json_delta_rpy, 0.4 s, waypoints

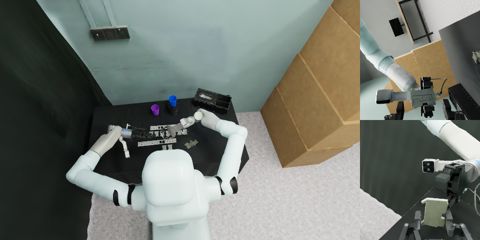R 381 53 251, -39 92 -7, 86 39 33, 36. L 370 115 266, -16 -97 -16, 31 10 -94, 60. Camera -177 -25 1336, 52 -3 -85, -10 -100 -2

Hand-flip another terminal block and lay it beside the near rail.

{"right": {"position": {"x": -1.9, "y": 3.8, "z": 0.0}, "rotation": {"roll": 1.3, "pitch": 0.4, "yaw": 0.1}, "grip": 0.33}, "left": {"position": {"x": -1.0, "y": -2.8, "z": 2.3}, "rotation": {"roll": -0.6, "pitch": -0.9, "yaw": -0.6}, "grip": 0.86}}
